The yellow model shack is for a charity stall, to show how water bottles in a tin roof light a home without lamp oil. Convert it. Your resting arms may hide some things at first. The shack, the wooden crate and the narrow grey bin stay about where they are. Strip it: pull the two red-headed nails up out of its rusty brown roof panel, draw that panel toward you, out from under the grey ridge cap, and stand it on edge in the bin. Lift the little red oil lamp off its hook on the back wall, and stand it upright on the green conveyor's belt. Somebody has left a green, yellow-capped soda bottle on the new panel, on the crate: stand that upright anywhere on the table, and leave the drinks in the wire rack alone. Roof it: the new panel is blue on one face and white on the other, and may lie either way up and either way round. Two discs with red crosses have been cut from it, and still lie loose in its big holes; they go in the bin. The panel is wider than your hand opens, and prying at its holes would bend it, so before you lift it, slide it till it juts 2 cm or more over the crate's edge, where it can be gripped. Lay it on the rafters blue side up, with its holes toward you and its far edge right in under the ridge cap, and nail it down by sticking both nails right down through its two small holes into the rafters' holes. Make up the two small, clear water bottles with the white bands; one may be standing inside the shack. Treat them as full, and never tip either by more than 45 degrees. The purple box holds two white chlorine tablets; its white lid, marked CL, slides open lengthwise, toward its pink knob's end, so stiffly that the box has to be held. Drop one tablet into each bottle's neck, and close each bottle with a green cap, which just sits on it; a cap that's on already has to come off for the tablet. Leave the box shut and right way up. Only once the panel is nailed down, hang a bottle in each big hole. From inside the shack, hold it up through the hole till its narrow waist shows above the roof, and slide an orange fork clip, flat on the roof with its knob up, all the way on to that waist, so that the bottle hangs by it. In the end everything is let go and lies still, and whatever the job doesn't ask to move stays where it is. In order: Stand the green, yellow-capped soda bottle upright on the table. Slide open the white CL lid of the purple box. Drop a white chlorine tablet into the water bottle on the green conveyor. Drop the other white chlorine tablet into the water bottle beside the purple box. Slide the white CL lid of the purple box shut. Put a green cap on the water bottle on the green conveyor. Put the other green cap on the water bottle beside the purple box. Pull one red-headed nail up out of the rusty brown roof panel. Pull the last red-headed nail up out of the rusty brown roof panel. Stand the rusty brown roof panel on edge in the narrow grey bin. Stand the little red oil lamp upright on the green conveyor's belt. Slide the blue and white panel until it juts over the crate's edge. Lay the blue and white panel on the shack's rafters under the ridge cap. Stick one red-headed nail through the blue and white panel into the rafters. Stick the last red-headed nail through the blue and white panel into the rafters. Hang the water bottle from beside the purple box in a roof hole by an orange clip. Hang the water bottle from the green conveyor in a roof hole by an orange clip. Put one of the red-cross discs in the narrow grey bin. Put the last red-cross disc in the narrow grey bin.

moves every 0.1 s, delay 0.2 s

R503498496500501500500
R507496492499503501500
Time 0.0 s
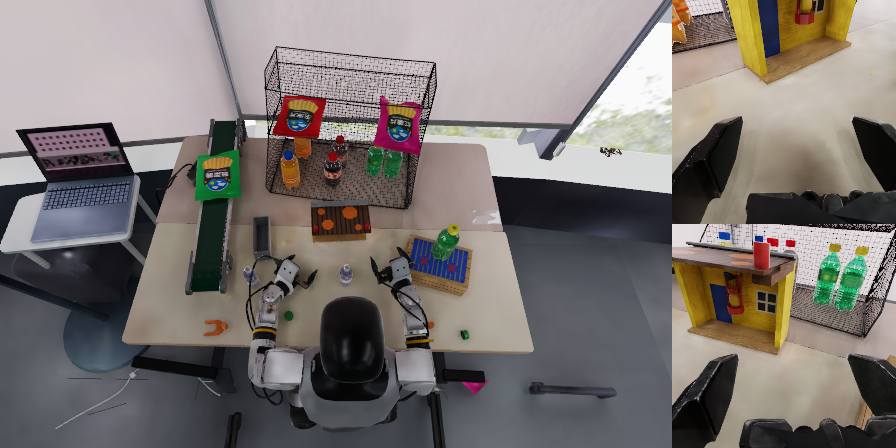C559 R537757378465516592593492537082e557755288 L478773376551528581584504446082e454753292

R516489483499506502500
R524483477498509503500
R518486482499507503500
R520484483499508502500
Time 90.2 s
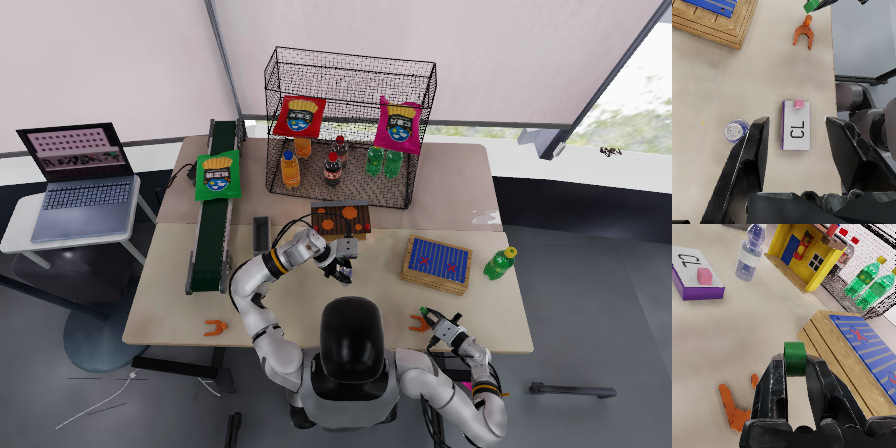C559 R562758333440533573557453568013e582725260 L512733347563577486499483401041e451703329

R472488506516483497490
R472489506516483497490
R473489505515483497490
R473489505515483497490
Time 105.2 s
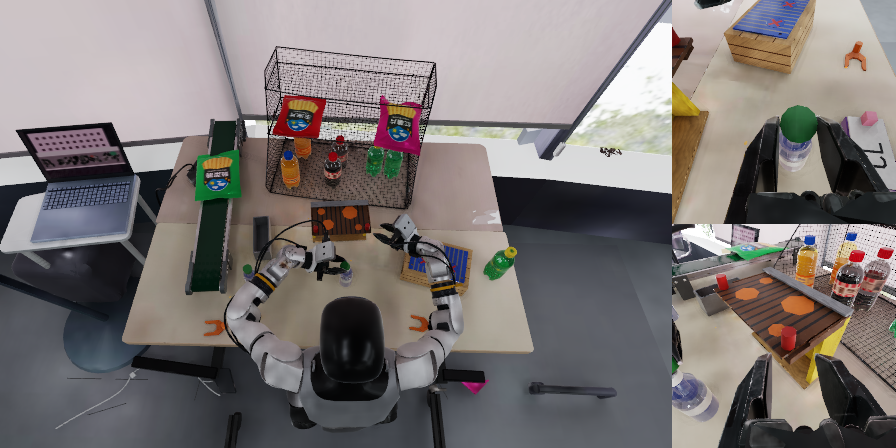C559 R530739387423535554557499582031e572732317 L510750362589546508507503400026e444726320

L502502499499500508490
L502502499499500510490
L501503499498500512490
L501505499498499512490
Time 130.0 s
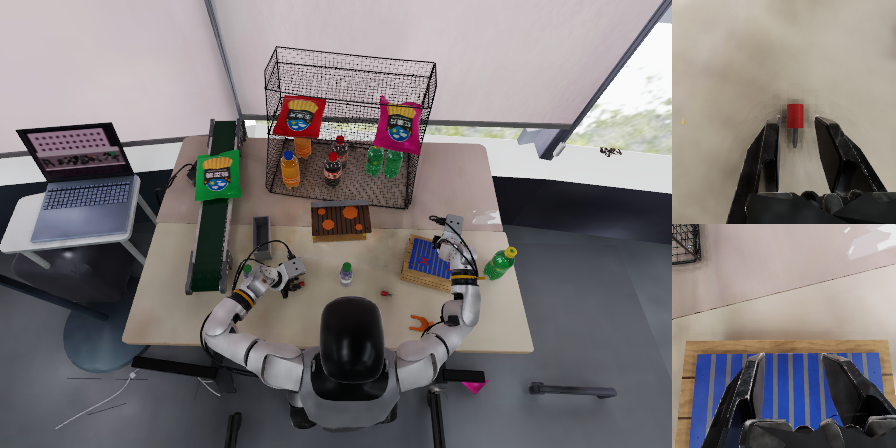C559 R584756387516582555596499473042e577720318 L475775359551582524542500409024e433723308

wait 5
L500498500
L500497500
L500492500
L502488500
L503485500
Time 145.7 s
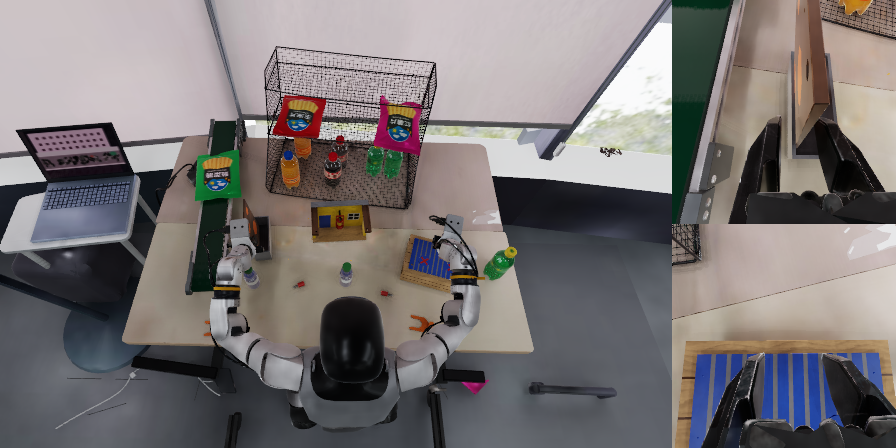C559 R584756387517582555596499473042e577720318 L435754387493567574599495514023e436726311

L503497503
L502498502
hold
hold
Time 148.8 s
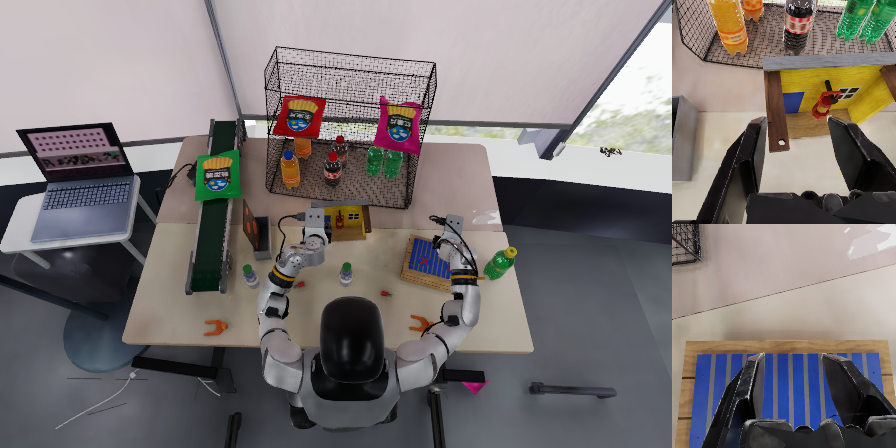C559 R584756387517582555596499473042e577720318 L491737392505555583600496496044e460731327

L535510512504503503500
L528518513504504503500
L520525513504504503500
L511520509503503502500
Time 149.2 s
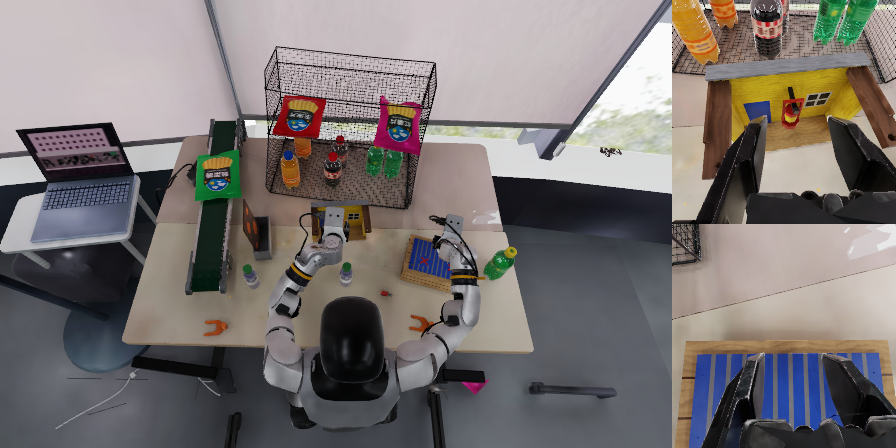C559 R584756387517582555596499473042e577720318 L504741396510552585600497491044e468730329

L503519506503502501500
L497519504
L495519504
L495514504502501502500
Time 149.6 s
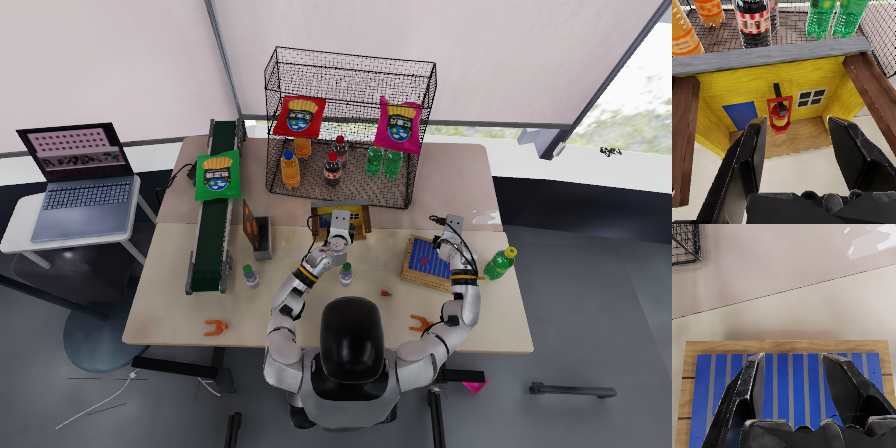C559 R584756387517582555596499473042e577720318 L507748399512550586599498488044e470732328

L496512503
L497509502
L497508502
L497507502502501501500
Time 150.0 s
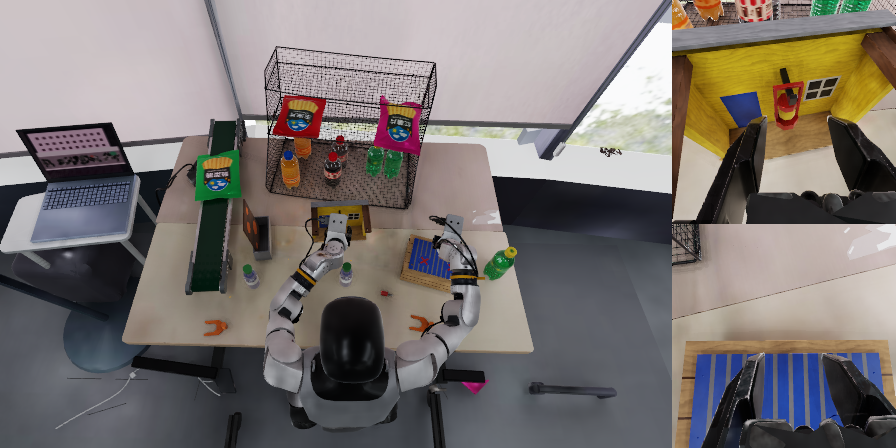C559 R584756387517582555596499473042e577720318 L505754400512549586599499487044e468734327

L496508502
L497508501
L498506501
L499503501
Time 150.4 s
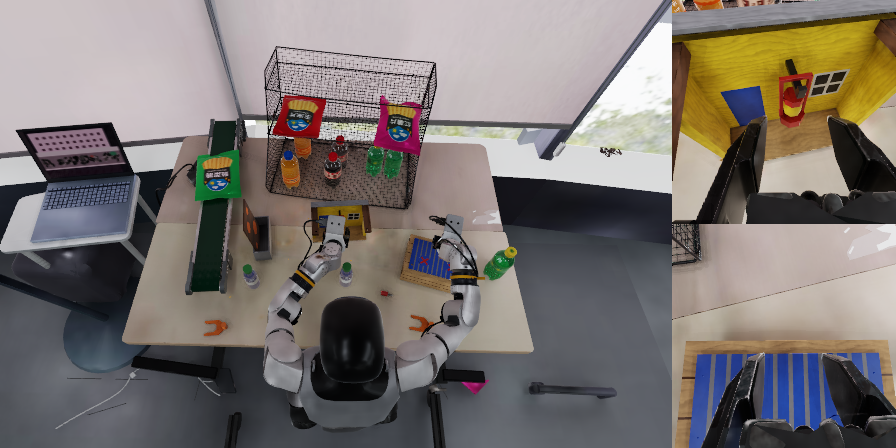C559 R584756387517582555596499473042e577720318 L504756400513549586599499486044e468735326

hold
hold
hold
hold
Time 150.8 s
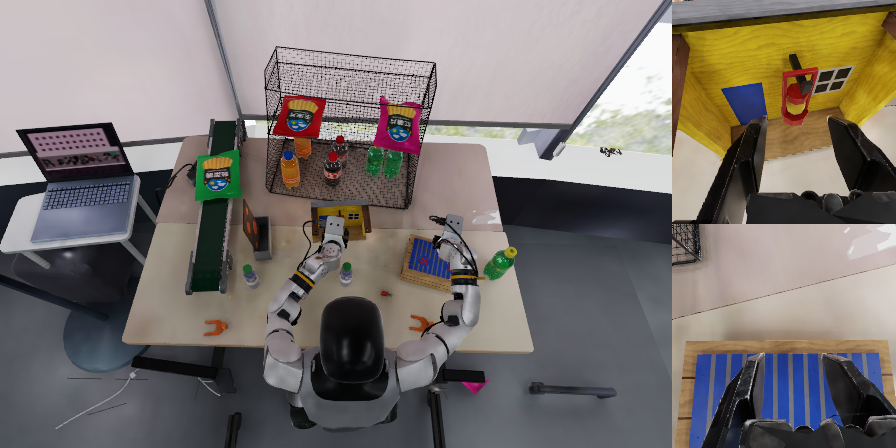C559 R584756387517582555596499473042e577720318 L503758401512548587599499486044e467735326

L501501501
L501503503
L502506506
L504507509
L504508512
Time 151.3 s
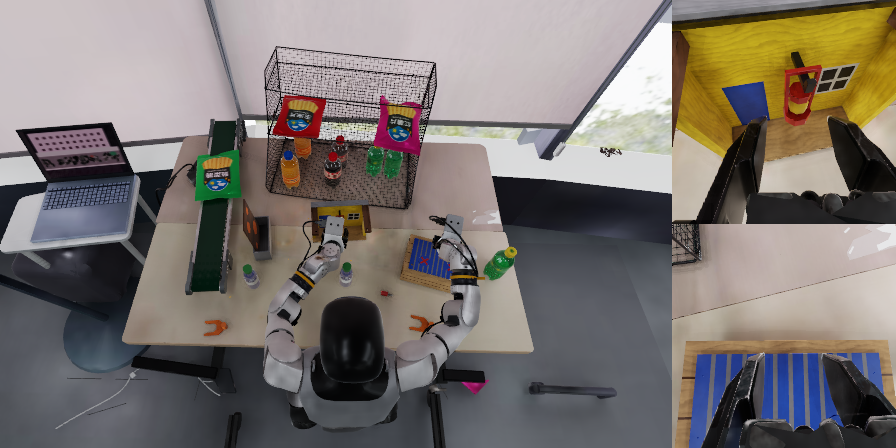C559 R584756387517582555596499473042e577720318 L503759401512548587599500486044e468735326

L503509512
L502509510501500500500
L502507508
L502505507
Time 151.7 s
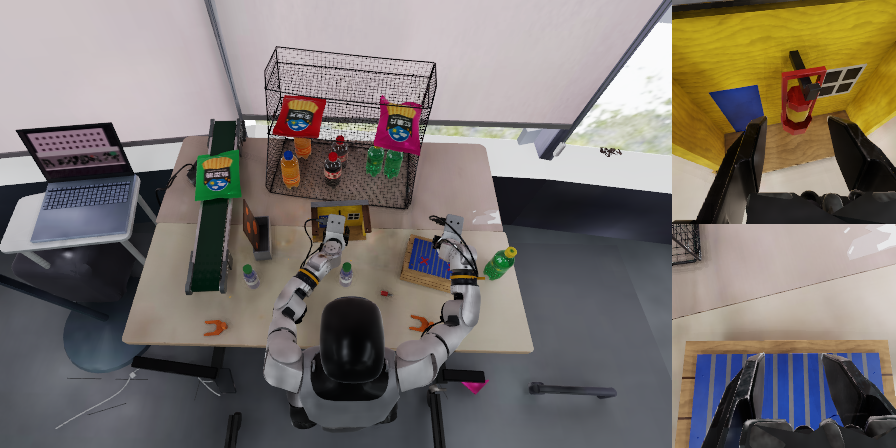C559 R584756387517582555596499473042e577720318 L504762405512548587599500486044e471734327

L502504507
L503504506
L503504505
L502503505
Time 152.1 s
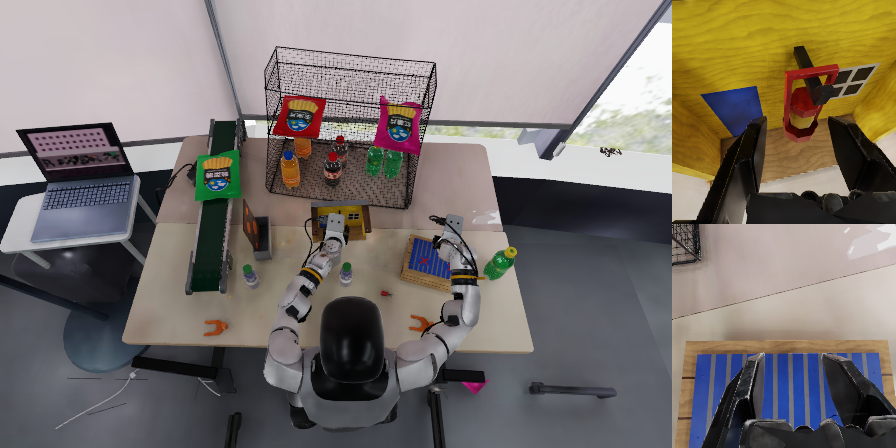C559 R584756387517582555596499473042e577720318 L504764407512548587599499487044e474732328

L502501503
L502500501
L503499500
L503498500
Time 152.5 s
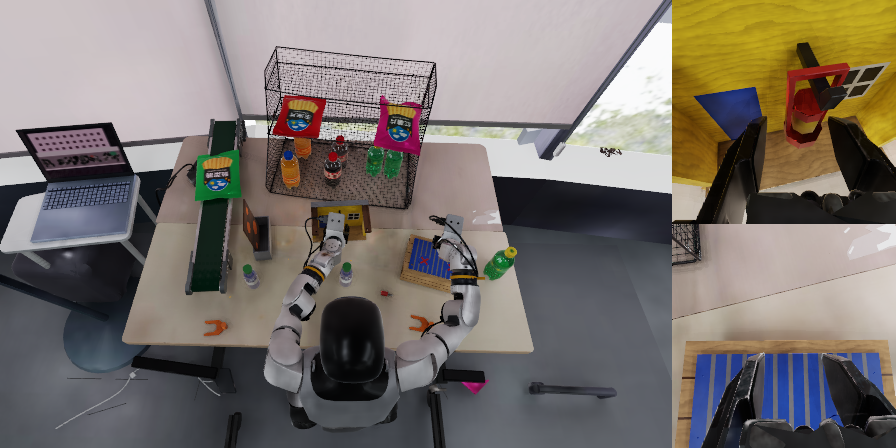C559 R584756387517582555596499473042e577720318 L504765409512548587599499487044e477731329

L503499500501501500460
L503499500501501500460
L502498500501501500469
L501500500500501500473
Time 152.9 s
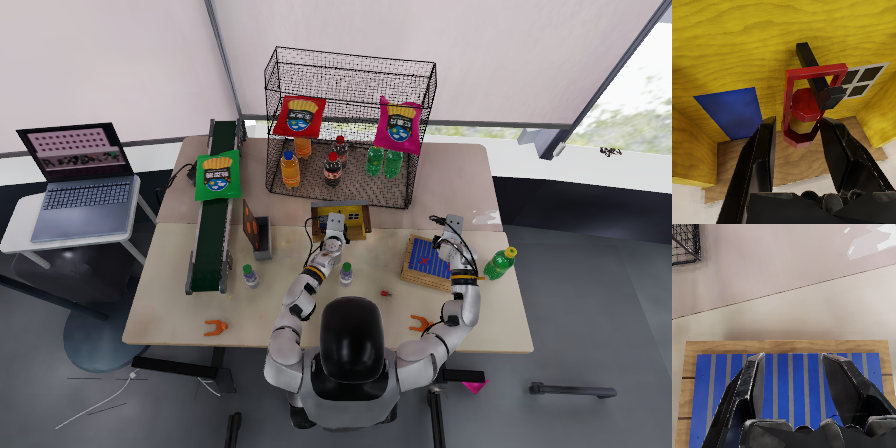C559 R584756387517582555596499473042e577720318 L504765409512547587599499487029e477731329

L501499500500501500473
L500500500500500500473
hold
hold
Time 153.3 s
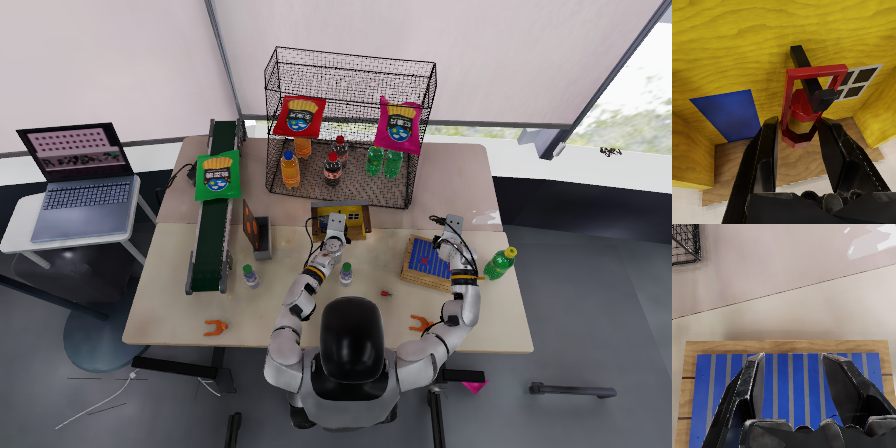C559 R584756387517582555596499473042e577720318 L505765409513547587599499486027e477731329

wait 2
L500498500
L500497500
L500494500
L499493500
L499494500
L500495500
L500497498
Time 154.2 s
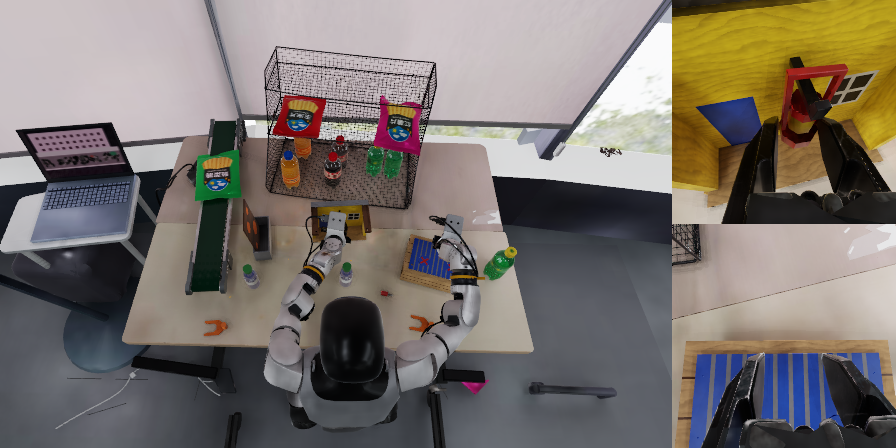C559 R584756387517582555596499473042e577720318 L504763409513547588599501485027e476731329

L500497497
L500495492
L501495489
L501490484
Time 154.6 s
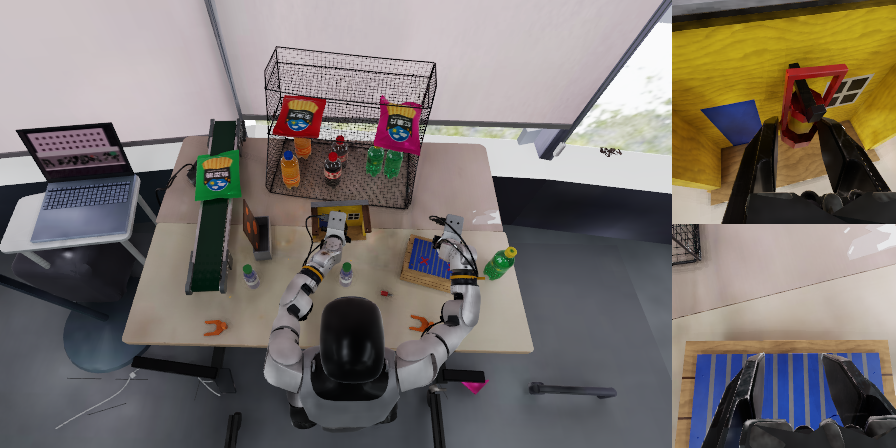C559 R584756387517582555596499473042e577720318 L504762408513547588599501485027e474732328

L501487481
L496477473501498498490
L494468467502497497490
L490464457501496498490
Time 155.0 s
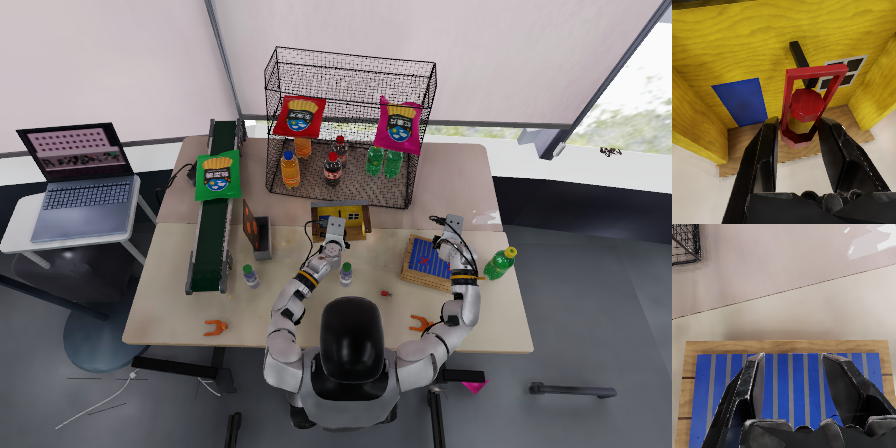C559 R584756387517582555596499473042e577720318 L503761402511548587599502486027e469735326

L484463452500495498490
L480467458500495498490
L475474466500494498490
L475482475499494499490
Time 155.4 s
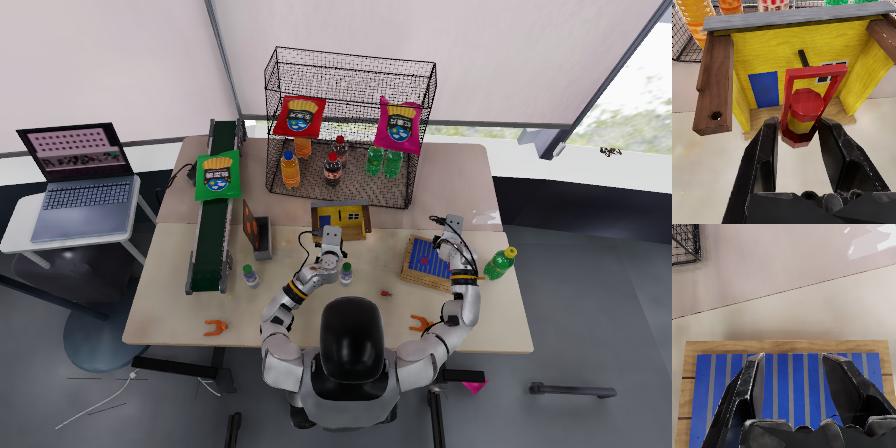C559 R584756387517582555596499473042e577720318 L499749388506547588600501492027e462740321

L470488481499493498490
L464494486499492498490e487507487
L459497488499490499490e485507485
L458496489499490499490
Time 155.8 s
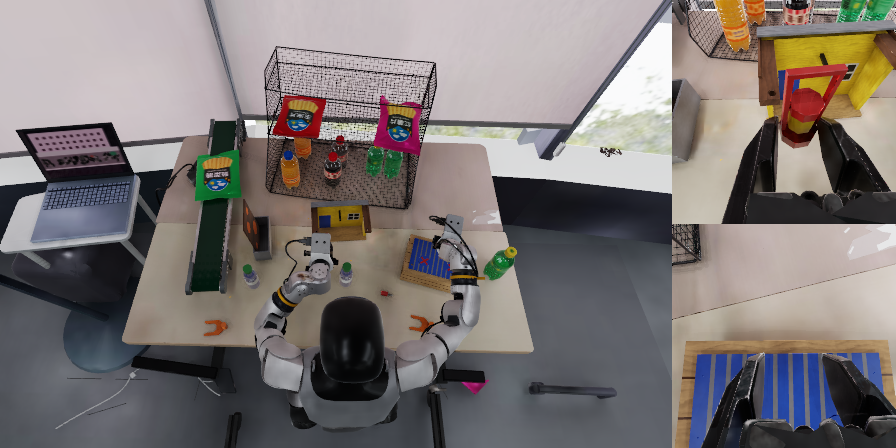C559 R584756387517582555596499473042e577720318 L490743379500546589600501500027e457741317

L457496490499490499490
L457498490499491499490
L471498493500494498490
L470499493500493499490
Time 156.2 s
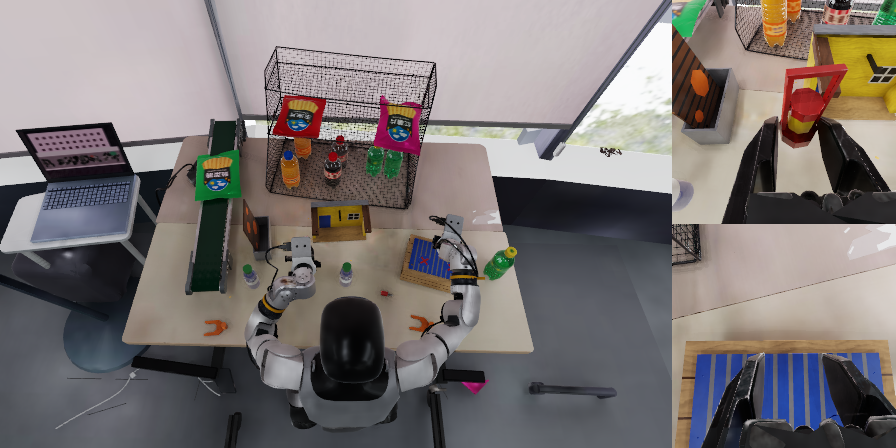C559 R584756387517582555596499473042e577720318 L475742376489547588599501512027e451743312

L467500492499492498490
L457500490499490499490
L471499493499493498490
L471498493499494498490
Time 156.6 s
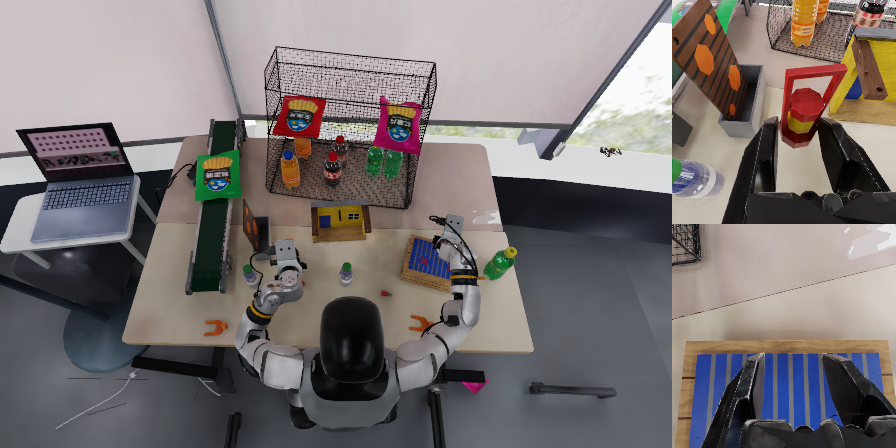C559 R584756387517582555596499473042e577720318 L464741373482547587598501520027e446742308

L466499492499493498490
L456499490499490499490
L470499493500493499490
L470498493500493499490
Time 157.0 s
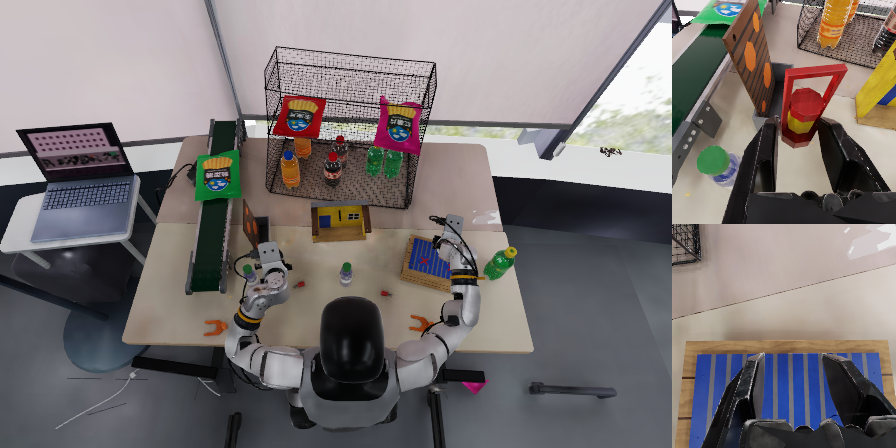C559 R584756387517582555596499473042e577720318 L453740370475547584596500529027e441741303

L464500492499492499490e486491483
L455500490498490499490e484489480
L468499493499492498490
L468498494500492498490
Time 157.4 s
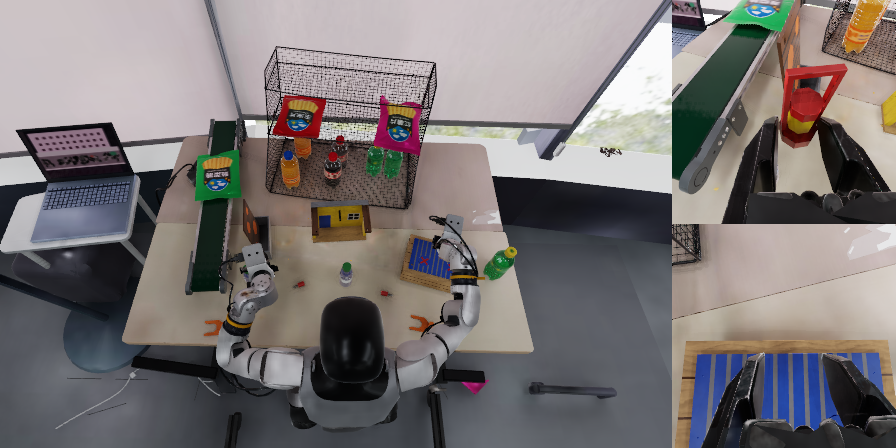C559 R584756387517582555596499473042e577720318 L442740367468547582593501536027e437739297

L463500492500491499490
L454500490499489500490
L452503497500489500490
L452508504500489500490
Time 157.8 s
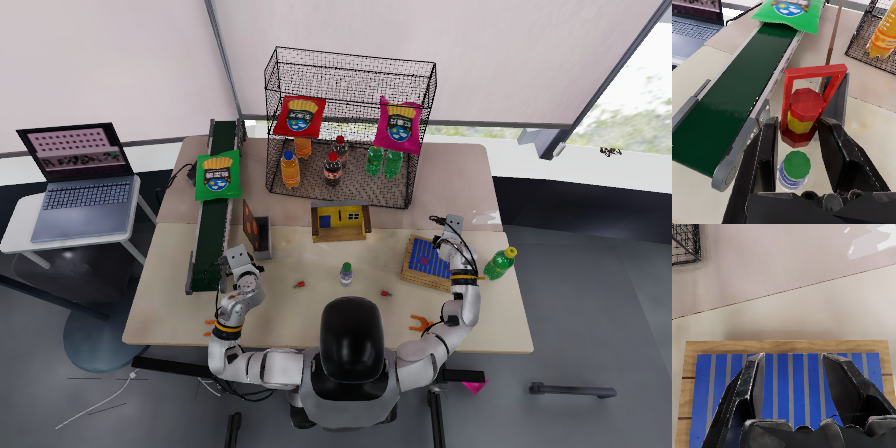C559 R584756387517582555596499473042e577720318 L432740365463548579590498543027e434737293

L459511505499490501490
L463514511499491501490
L468518517499493501490
L467522521499493501490
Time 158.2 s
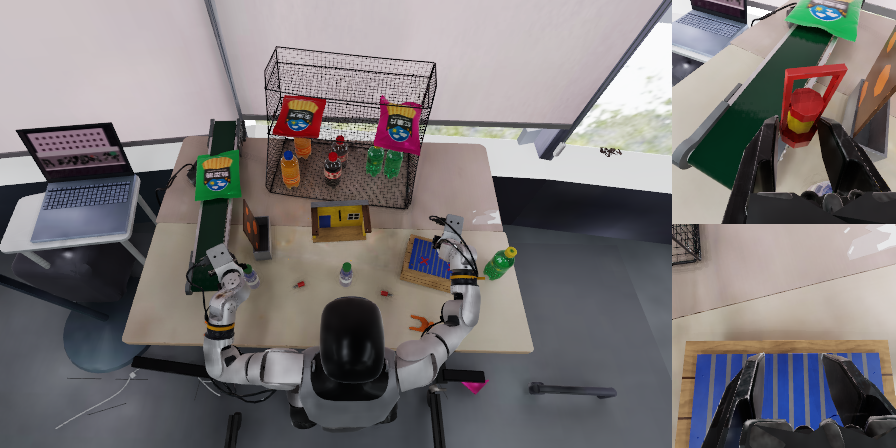C559 R584756387517582555596499473042e577720318 L419742367455548575585498552027e433736293

L470523518498494501490
L474522515498494501490
L478519511499495501490
L482516507499496501490
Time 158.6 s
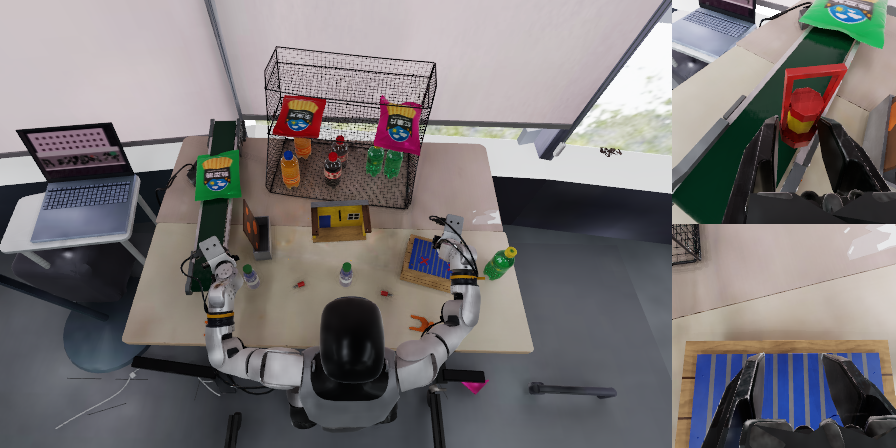C559 R584756387517582555596499473042e577720318 L411748375452549573583498556027e434735298

L485514503499497501490
L488512502
L490511500
L492507499
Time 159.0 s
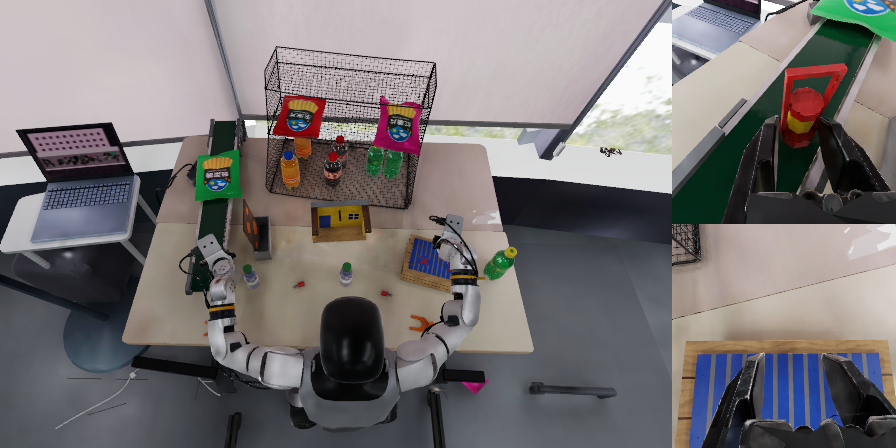C559 R584756387517582555596499473042e577720318 L407754379449549571581499559027e435735301

L494507498
L494507498
L495507498
L494506497
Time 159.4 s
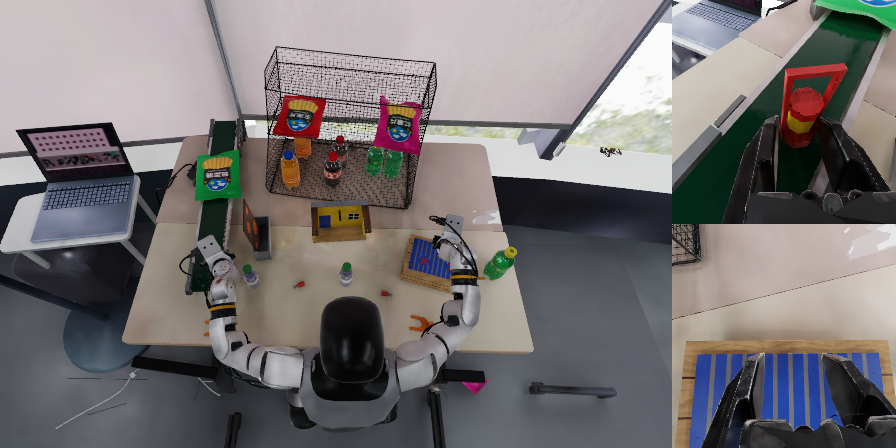C559 R584756387517582555596499473042e577720318 L406757379449550570581499559027e436735302

L495505497
L494503496
L494503496
L494502496
